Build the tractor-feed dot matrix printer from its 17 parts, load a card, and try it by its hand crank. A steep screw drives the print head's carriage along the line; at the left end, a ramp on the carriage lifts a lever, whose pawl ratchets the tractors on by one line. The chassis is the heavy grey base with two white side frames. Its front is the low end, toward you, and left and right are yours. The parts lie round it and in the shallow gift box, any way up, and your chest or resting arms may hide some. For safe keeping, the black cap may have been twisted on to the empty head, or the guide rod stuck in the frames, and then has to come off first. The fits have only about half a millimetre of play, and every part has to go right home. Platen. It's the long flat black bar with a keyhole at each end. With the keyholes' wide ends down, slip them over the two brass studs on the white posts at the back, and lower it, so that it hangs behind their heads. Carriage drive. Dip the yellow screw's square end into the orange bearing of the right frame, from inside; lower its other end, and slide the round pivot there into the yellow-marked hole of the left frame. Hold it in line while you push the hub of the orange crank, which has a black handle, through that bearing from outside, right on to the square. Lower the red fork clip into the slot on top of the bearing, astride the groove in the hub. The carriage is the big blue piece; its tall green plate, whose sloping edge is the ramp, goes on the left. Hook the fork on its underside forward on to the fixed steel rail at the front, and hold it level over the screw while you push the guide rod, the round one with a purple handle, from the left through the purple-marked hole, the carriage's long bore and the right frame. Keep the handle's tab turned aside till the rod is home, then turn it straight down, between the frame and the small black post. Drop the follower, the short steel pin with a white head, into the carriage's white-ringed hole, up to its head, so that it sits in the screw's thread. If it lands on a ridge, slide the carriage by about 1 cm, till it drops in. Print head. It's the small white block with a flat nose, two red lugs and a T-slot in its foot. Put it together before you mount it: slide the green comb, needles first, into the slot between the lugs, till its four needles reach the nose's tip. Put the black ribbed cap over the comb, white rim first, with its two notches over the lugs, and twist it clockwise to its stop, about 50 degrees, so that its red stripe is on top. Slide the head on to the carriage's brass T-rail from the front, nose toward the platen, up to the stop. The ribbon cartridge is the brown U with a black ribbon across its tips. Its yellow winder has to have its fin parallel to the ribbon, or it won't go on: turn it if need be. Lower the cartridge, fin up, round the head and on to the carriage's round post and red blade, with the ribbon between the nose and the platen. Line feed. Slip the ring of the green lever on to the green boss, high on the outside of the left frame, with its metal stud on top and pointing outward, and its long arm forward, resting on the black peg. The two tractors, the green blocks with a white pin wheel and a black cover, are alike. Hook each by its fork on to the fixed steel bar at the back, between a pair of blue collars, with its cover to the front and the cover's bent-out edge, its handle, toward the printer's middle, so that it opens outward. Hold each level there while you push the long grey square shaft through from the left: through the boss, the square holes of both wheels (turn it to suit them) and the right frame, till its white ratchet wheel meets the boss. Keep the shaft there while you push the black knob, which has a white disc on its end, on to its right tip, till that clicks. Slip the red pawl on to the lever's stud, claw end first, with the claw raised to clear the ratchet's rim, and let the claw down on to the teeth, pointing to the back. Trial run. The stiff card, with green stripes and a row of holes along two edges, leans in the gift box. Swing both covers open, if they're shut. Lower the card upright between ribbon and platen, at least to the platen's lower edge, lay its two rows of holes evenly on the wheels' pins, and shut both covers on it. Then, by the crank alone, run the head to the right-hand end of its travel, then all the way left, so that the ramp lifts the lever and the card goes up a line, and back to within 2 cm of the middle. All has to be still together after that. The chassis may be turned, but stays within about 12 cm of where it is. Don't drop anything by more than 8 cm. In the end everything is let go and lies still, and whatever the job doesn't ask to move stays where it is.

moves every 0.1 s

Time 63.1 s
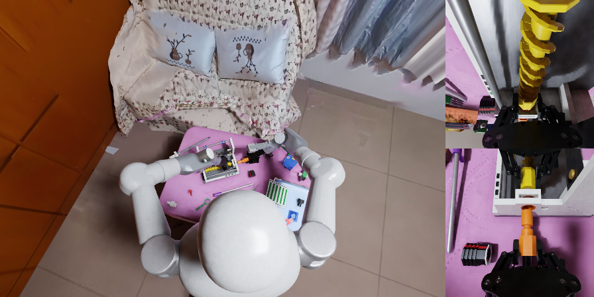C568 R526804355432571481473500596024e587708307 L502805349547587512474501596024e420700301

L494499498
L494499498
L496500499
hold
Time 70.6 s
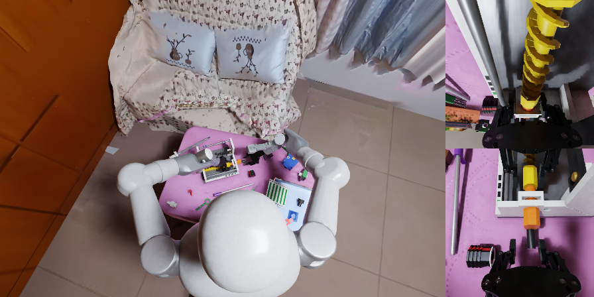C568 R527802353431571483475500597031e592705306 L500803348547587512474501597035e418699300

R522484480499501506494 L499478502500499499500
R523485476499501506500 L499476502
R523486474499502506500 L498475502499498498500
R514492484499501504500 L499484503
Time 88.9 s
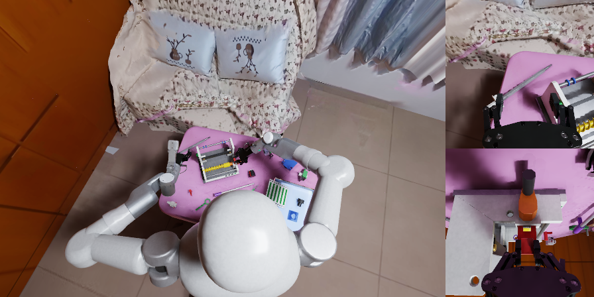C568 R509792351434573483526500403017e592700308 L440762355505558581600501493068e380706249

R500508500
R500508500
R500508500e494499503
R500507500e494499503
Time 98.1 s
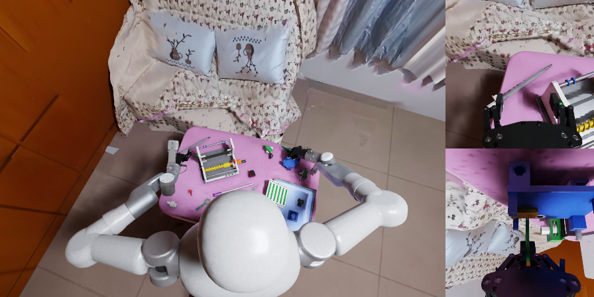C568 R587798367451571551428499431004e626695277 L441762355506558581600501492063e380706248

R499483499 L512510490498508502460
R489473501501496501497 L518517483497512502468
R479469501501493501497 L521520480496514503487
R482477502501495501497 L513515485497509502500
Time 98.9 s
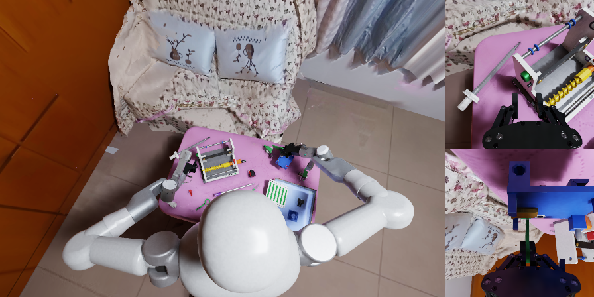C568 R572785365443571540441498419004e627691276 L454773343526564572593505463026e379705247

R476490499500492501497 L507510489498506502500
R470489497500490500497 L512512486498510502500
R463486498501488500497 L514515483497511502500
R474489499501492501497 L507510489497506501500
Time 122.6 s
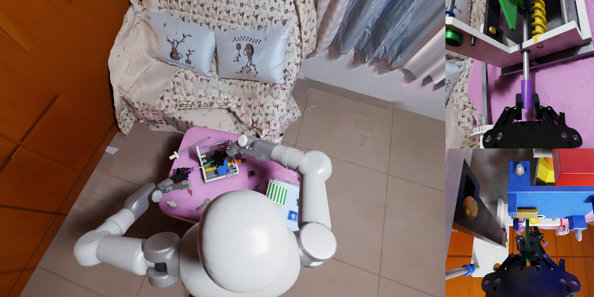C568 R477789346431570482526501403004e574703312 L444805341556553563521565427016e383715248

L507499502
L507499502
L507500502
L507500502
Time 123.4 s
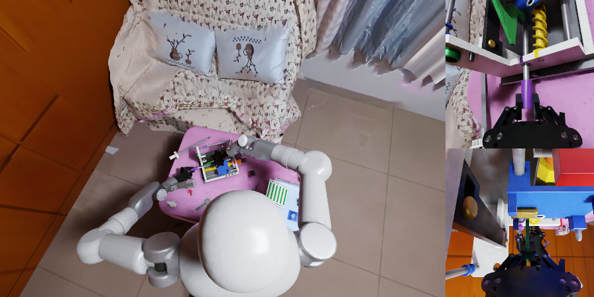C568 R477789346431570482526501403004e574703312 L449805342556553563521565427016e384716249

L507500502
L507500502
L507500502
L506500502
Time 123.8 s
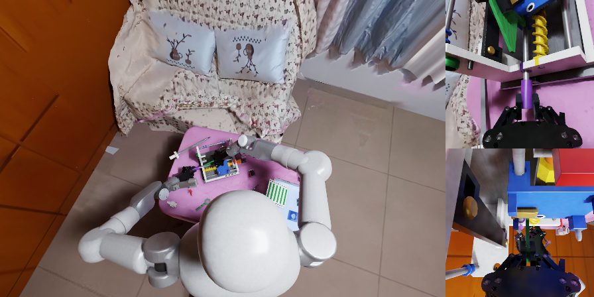C568 R477789346431570482526501403004e574703312 L452805343556553563521565427016e384717250

L507499502
L507499502
L507500502e503506498
L507500502e503506498
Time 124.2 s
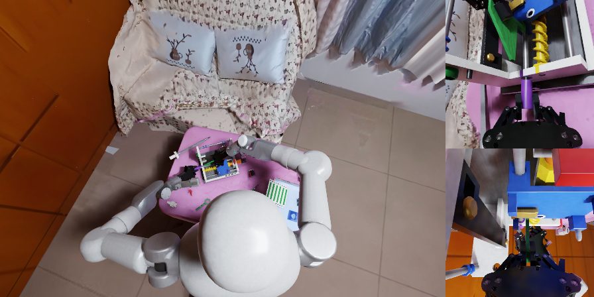C568 R477789346431570482526501403004e574703312 L454805344556553563520565427016e385719250

L505500501
L502500500
hold
hold
R500500500500500499514
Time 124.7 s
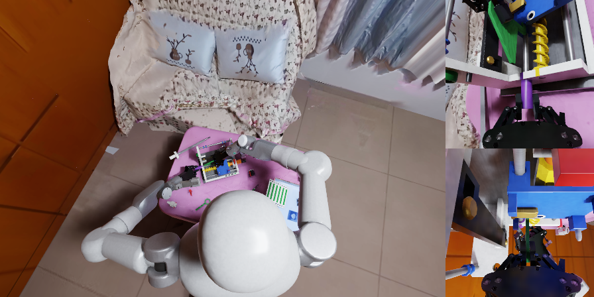C568 R477789346432571482526500403005e574703312 L455805344556553563521565427016e385719250

R500500500500500499513
R500499500500500500511
hold
hold
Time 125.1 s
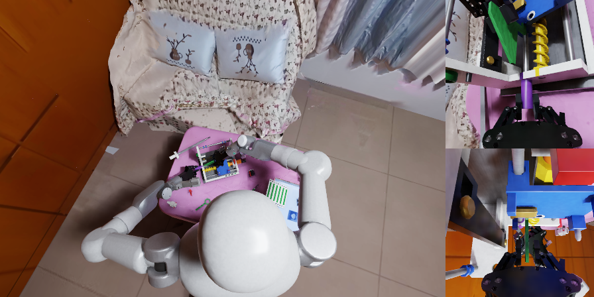C568 R477789346432571482526500404016e574703312 L455805344556553563521565427016e385719250

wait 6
R506494502 L500500500494500499490
R511489503 L500500500489500497490
R509491504 L500500500492501498490
R507492503 L499500500494501499490
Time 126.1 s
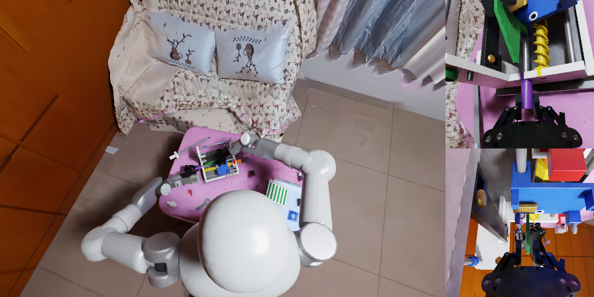C568 R480787347432571482526501403016e577701312 L455805344558558558522557421016e385719251

R508492501 L500500500494500499490
R509492503 L500500500495500499490
R507494502 L500500500496500499490
R505494501 L500500500496500499490
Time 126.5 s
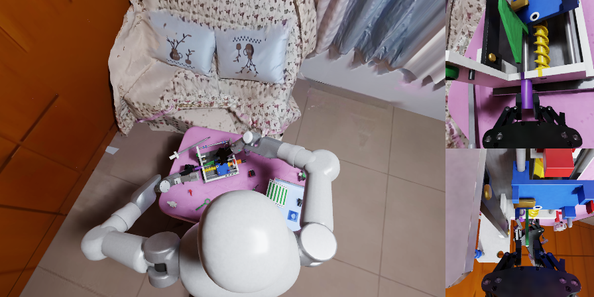C568 R483783348432571482526501404016e580699312 L455805344559561553523550416016e385718252

R505495501 L500500500496500499490
R505495501 L500500501496500499490
R505496501 L500500501497500499490
R503497501 L500500501492500497490
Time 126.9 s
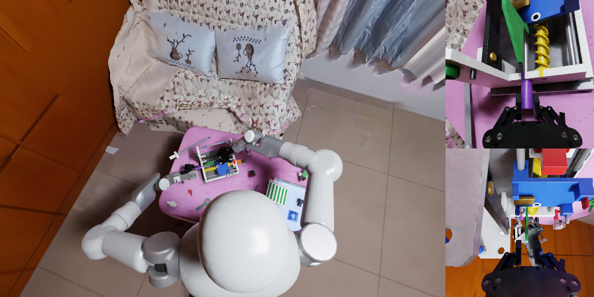C568 R484782348432571482526501404016e581698312 L455805344560563550524546414016e385718253

L499500500485500496490
L499500501483501496490
L499500501484501495490
L500500501484500495490
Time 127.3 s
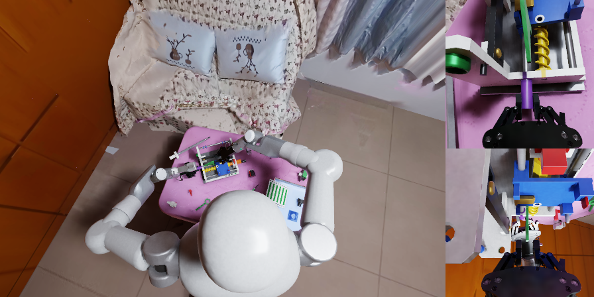C568 R484781348432571482526501404016e581698312 L455805343565569532526520406016e388719258

L500500501483500496490
L500500502484500496490
L500500502486500496490
L500500502492500498490
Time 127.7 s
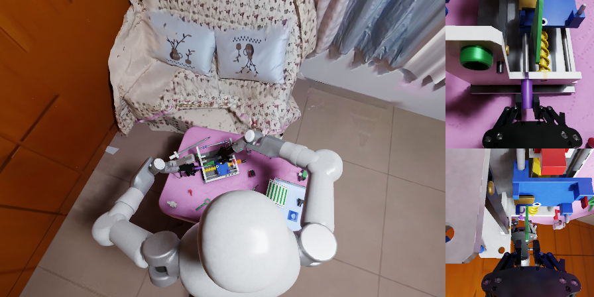C568 R484781348432571482526500404016e581698312 L456805343569571518527498404016e391720264

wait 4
L499500501
L500500500
L500500500500500500514
L500500500500500500513
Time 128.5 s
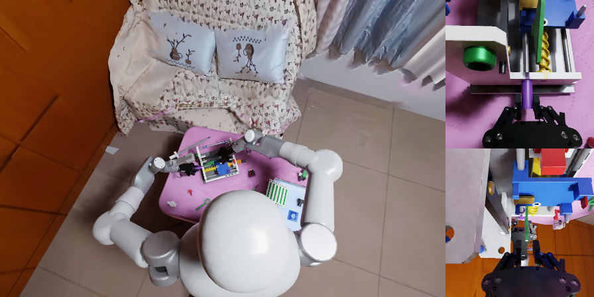C568 R484781348432571482526500404016e581698312 L456805343569571517527497404021e391720265

L500500500500500500511
hold
hold
hold
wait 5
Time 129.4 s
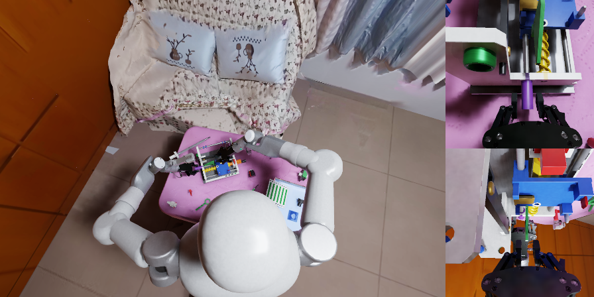C568 R484781348432571482526500403016e582697312 L456805343569571517527497404027e391720265

R503499490500500498512 L492501498
R505498480500500497512 L485500496
R503502470500499496508 L478499495500498500500
R500507465500500496500 L476498495500497500500
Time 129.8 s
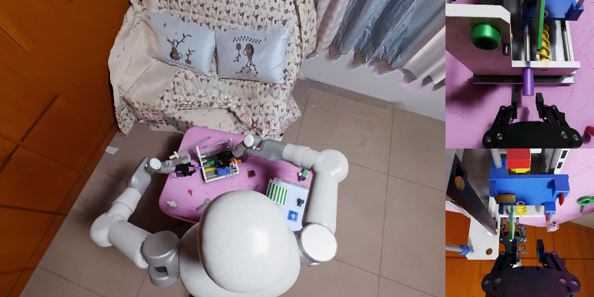C568 R485781342434573482526499403028e585695311 L451804342569570518527497404027e390719263

R498507468500500496500 L479498495500497500500
R497509470501499496500 L487494499501493499540
R493511469501499497500 L494489503501489499540
R493513467500499497500 L495489503501489499530
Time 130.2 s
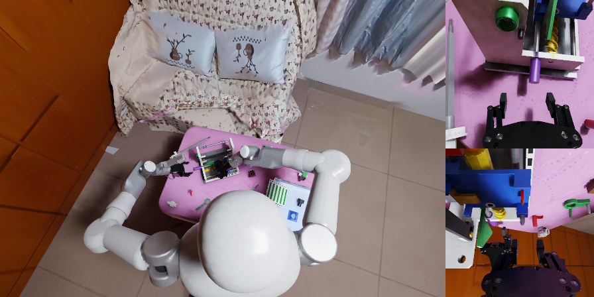C568 R483784330438577483526499403028e587695311 L445802343567570525537498407058e386716258

R493514465500500496493 L497487504502489499511
R492514464501500496493 L498486504501488499500
R493512464500499497495 L500486504501488499500
R494512464500499497500 L499486504502488499500
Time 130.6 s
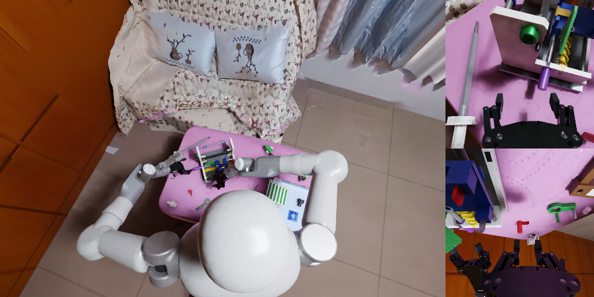C568 R480789317442580484525499403022e585697311 L444796346562568538553499415069e383713253

R495512463501500497500 L499485503502487499500
R496511463500499497500 L499486503501488499500
R498510462500499497500 L500486502501489499500
R498509462501500497500 L499485503502487499500
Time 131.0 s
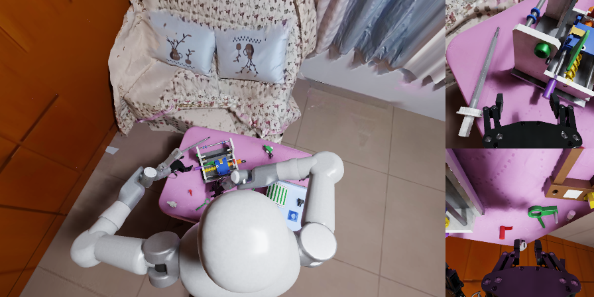C568 R478794302446583486524500403022e583701311 L443789349554565553570500428069e381710248

R498509461 L500485502502488499500
R499508462500499498500 L500485501502488499500
R501508461501499497500 L499484503502487499500
R500507463501499497500 L500486502501489499500
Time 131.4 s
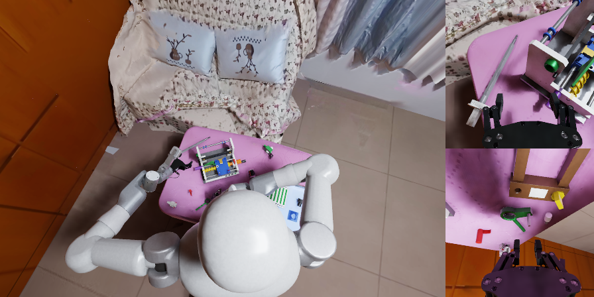C568 R477797290449585488524501403022e581705310 L443783350545563563581501441069e380708245

R501506467 L500482503502486499500
R501505469500499498500 L498477504503482499500
R502504480 L500475503502482499500
R500501490 L500477503502484499500
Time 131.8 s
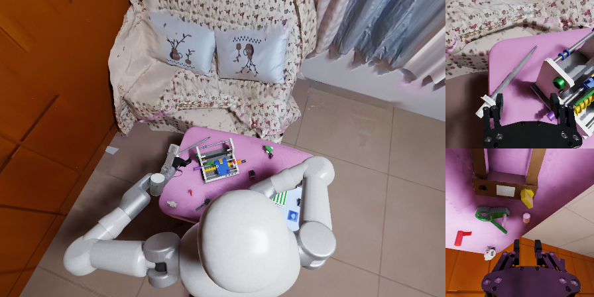C568 R477798280452587488525500403022e579710309 L441773353526560575594502466069e379707243

L502484502502491499500e502507498
L503487501501492499500e503509499
L500489501501490500500
L503487501501492499500
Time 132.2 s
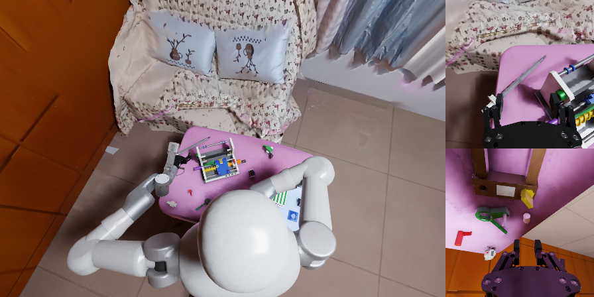C568 R477798280452587488525500403022e579710309 L440767354515559579598502480069e380709243

L502490501501493499500
L501492501501496500500
L502493501501497499500
L500492501501495499500
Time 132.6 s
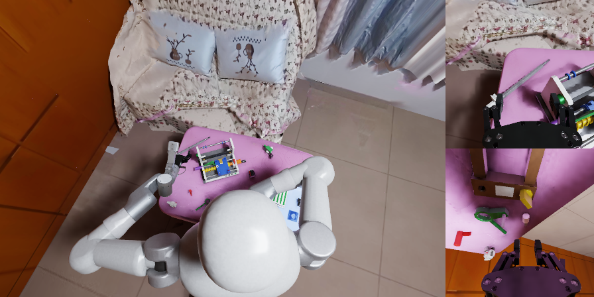C568 R477798279452587488525500403022e579710309 L440765354510558581599502487069e381711244

L501491502501495499500
L502491502501496500500
L501492502501497500500
L502495501
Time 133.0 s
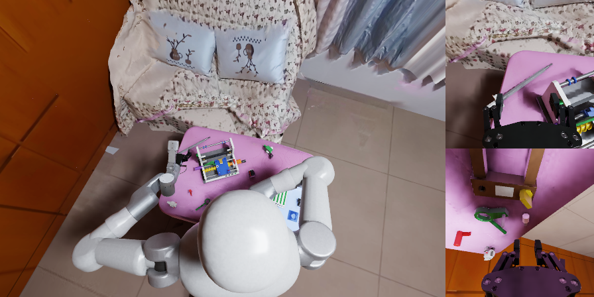C568 R477798279452587488525500403022e579710309 L440762355505558581600501492069e381712245

L501498501
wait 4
R498506499
R496512498500499500500
R493518497
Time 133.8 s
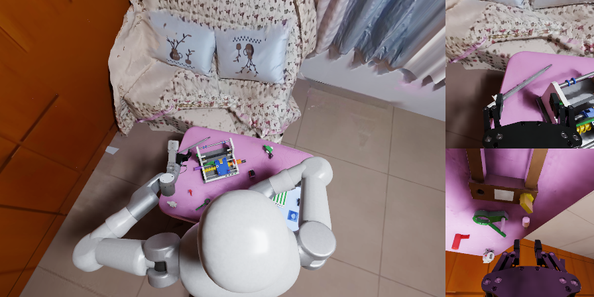C568 R476802279452587488526501403022e577712309 L440762355505557582600501493069e381712245

R493520497499499500500
R495514497
R496511498
R495511498
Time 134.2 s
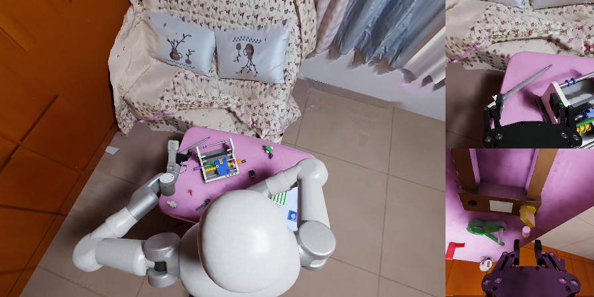C568 R474807279452587487527500404022e574715308 L440762355505557582600501493069e381712245

R497509497
R497507498
R497507499
R497507499
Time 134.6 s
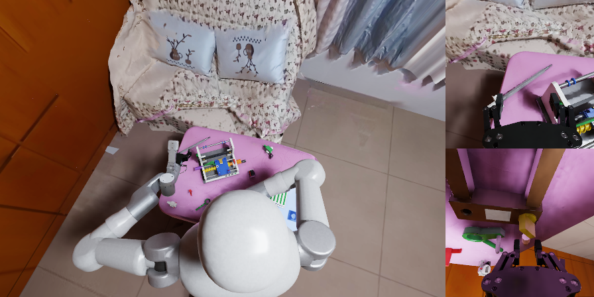C568 R473811278452587487527500404022e572717308 L440762355505557582600501493069e381712245

R497506498
R497506498
R497506499
R498504499
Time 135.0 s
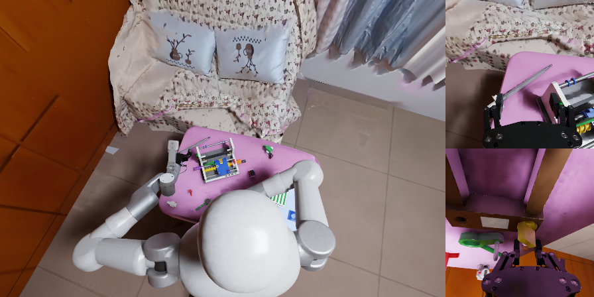C568 R473813278452587487527500404022e571718307 L440762355505557582600501493069e381712245

R498501499
R499500500500499500479
R499500500500499500479
R499500501500500500489
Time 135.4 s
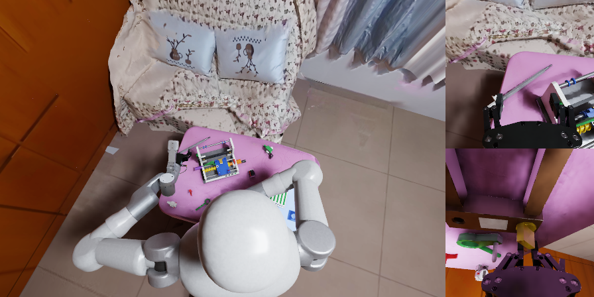C568 R473813277452587486527500404011e571718307 L440762355505557582600501493069e381712245

R499499501500500500490
R499499501500500500490
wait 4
R499491501
R500482500
R499476502497503500490
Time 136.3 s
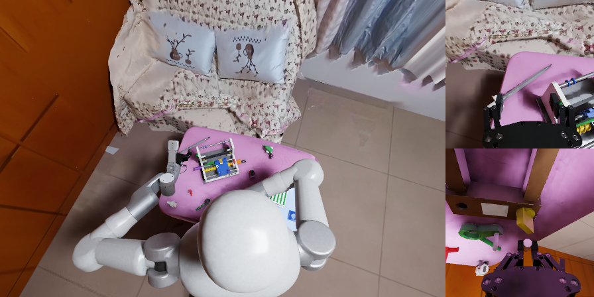C568 R472809277453587486527499404011e572716308 L440762355505557582600501493069e381712245

R499476505495506500490
R499482509492510500490
R500488510490514499490
R500493510489515498490
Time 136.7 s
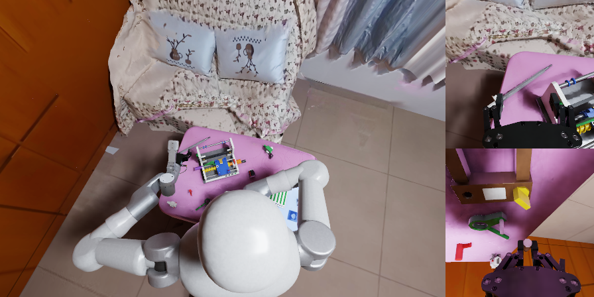C568 R472802280452586483514488402011e576716307 L440762355505557582600501493069e381712245

R499494510488515498490
R500494512488515498490
R500494513488515498490
R500495512488515498490
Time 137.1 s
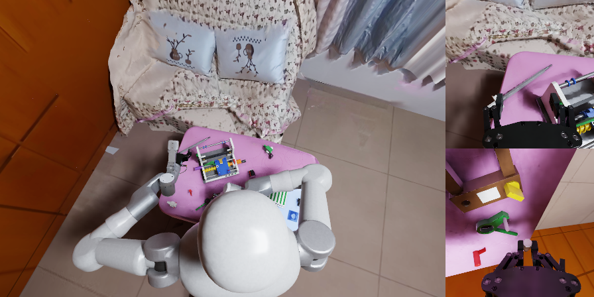C568 R472799283450584478493470405011e580718305 L440762355505557582600501493069e381712245

R501496512489515498490
R501497512488515498490
R501497513488515498490
R501497514488515497490
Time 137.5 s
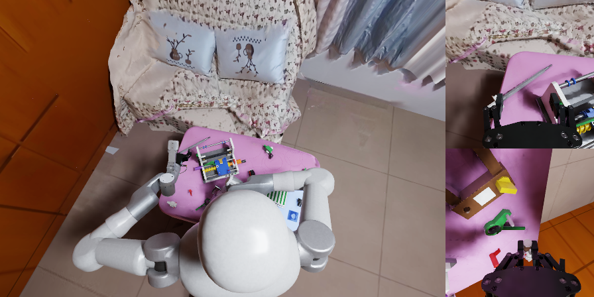C568 R472797288447580473470453417011e583721302 L440762355505557582600501493069e381712245

R501496513488514497490
R501496514489514498490
R502497514489515498490
R502498514488515498490
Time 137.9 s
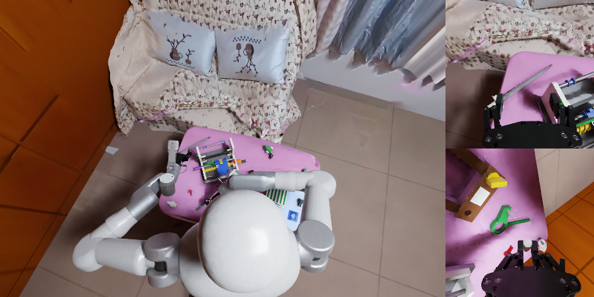C568 R472795293443577471453440435011e585723301 L440762355505557582600501493069e381712245

R501497514488515498490
R501497515488515497490
R502497515488515497490
R502498516488515498490
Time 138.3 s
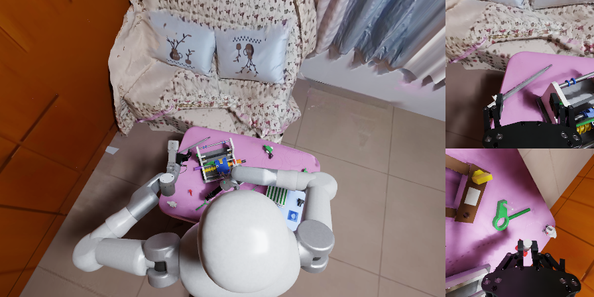C568 R473793298439573469440432458011e587723300 L440762355505557582600501493069e381712245

R503498516488514498490
R503498516488514498490
R502497516488515498490
R503498515488515497490
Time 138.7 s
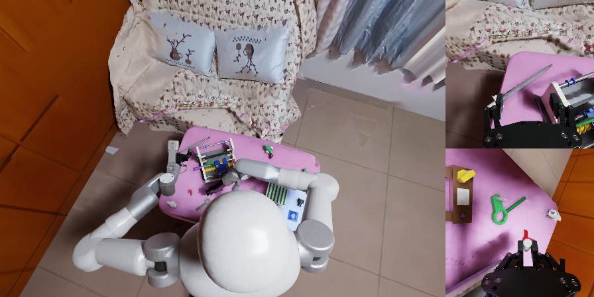C568 R473791303435569469433428481011e588724299 L440762355505557582600501493069e381712245

R504498515488514497490
R504498516487514498490
R504498517487514498490
R504498517488514497490
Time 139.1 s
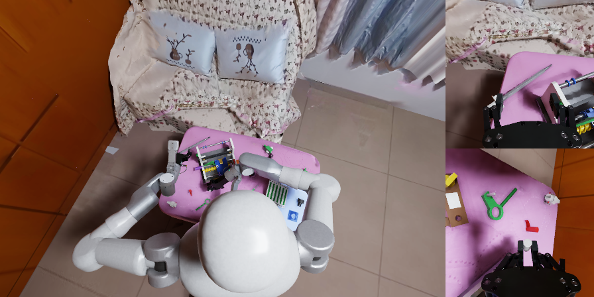C568 R474789310430564469430429512011e589724298 L440762355505557582600501493069e381712245

R504498516488514497490
R504498516487514498490
R505498517487514498490
R505498517487514498490
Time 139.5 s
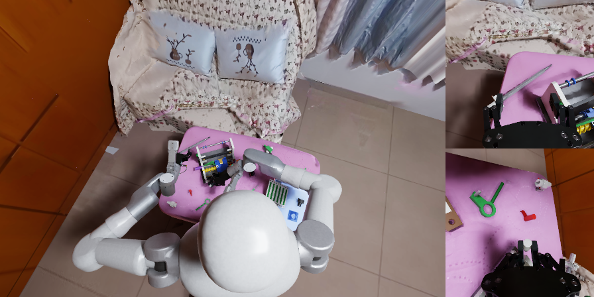C568 R475788315426560471433435535011e591724298 L440762355505557582600501493069e381712245

R505498517487514498490e502506495
R505499517487513497490e502506495
R505499516486513498490
R505499516486513498490
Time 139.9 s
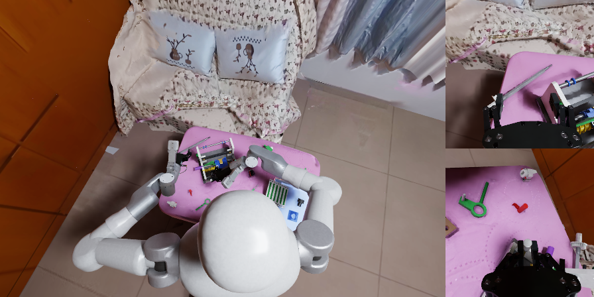C568 R477786323421556475442447562011e591725296 L440762355505557582600501493069e381712245

R506499517486513498490
R506499518487514498490
R506500518487514498490
R507501517486513498490
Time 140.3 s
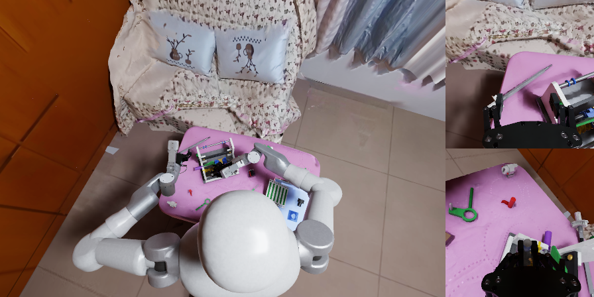C568 R478785330418553480456462581011e592726295 L440762355505557582600501493069e381712245

R507501517486513498490
R507501518486513498490
R508502518486512498490
R509504519486512498490
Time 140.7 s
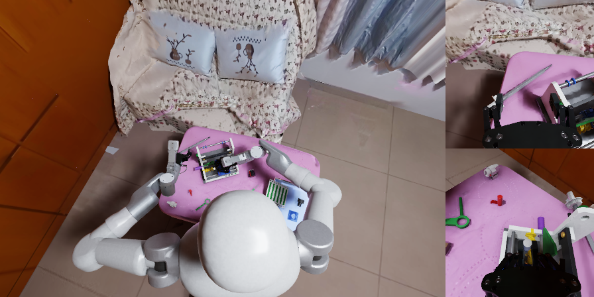C568 R481785337415551484471481594011e592727295 L440762355505557582600501493069e381712245

R507505517486512498490
R505505511491508499490
R504506507494505499490
R504508506494505499490
